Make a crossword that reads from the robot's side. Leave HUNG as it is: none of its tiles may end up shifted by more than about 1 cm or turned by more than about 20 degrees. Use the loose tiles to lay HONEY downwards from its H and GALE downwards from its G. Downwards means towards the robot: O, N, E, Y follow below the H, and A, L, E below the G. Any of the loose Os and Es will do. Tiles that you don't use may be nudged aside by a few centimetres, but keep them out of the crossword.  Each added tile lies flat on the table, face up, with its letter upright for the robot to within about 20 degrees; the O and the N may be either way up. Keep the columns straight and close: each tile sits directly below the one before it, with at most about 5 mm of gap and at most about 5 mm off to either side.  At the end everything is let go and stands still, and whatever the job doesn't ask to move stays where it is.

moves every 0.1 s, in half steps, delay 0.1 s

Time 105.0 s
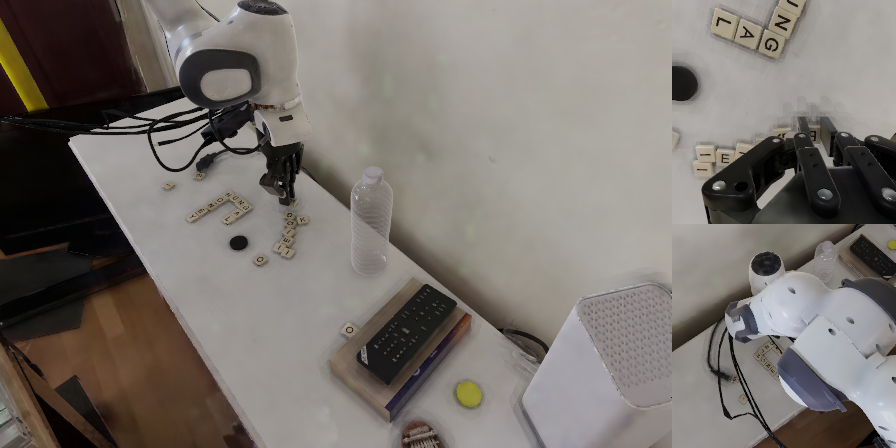C545 R470635409500600499533501595017e406481374

R445460473503454501490
R433468469503450501490
R427474469504448501490
R427476469506448500490
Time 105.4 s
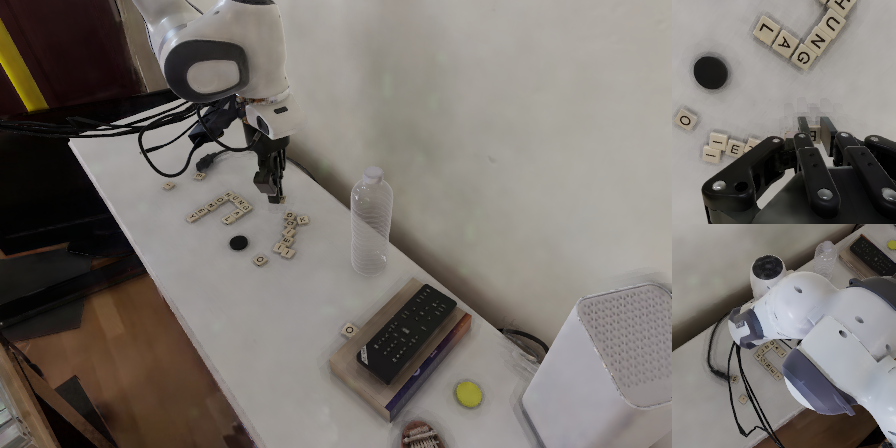C545 R462633405499600497509503600017e404476371

R429476469506448498490
R431476468506446498490
R431474468506446498490
R431474468508446499490
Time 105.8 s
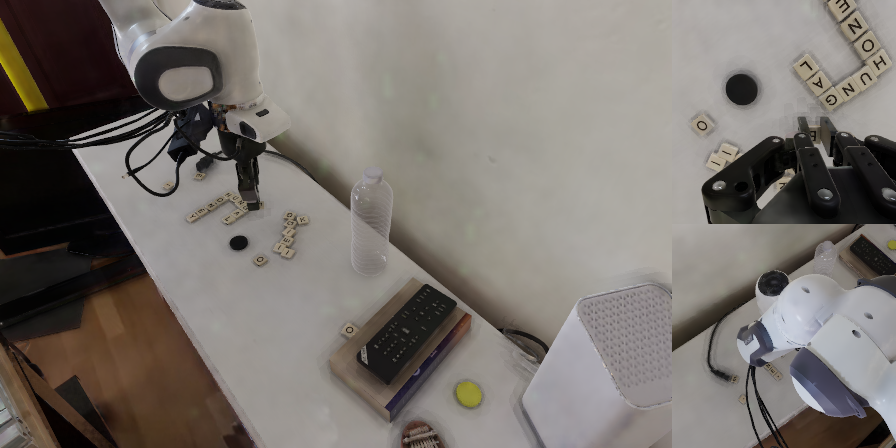C545 R453633401499600496482503598017e403472369

R431474470508446499490
R436478470508446497490
R445482473508450497490
R460482483508462497490
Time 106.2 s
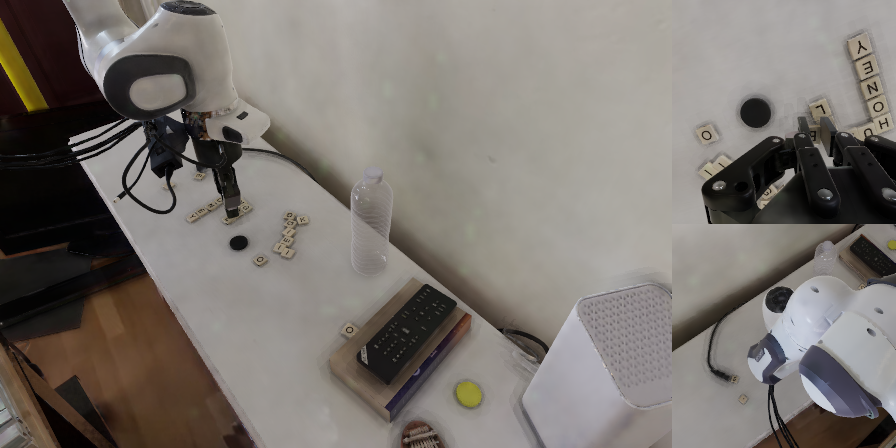C545 R443633396499600497456502590017e403469366

R468488488508464497490
R478490493508466497490
R481492494508466497490
R484496497508470497490
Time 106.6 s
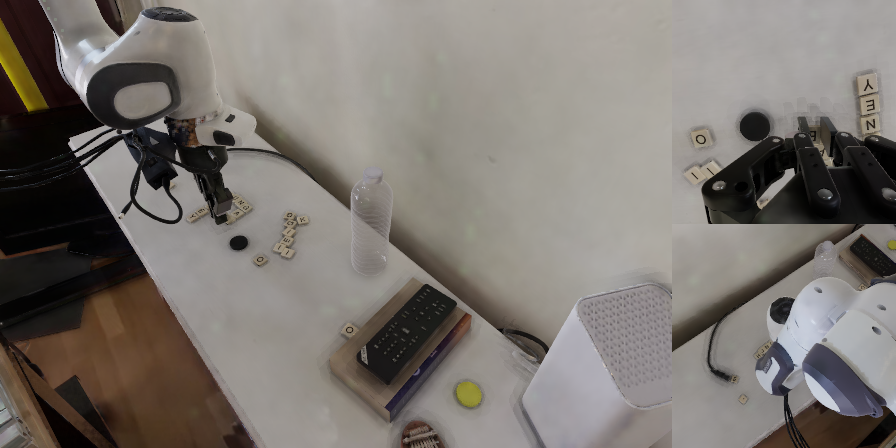C545 R439634394499600497441502580017e403469365

R487500498508472497490
R490504502508474497490
R494502502506482498490
R495504504506484498490
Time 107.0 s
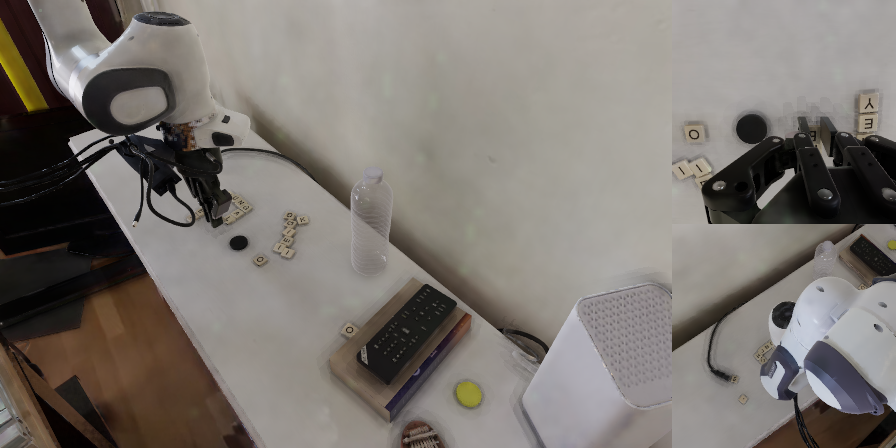C545 R438636393499600497431501572017e404469365

R498504505508486497490
R500502506508490497490
R500500506508494497490
R501498508508496497490
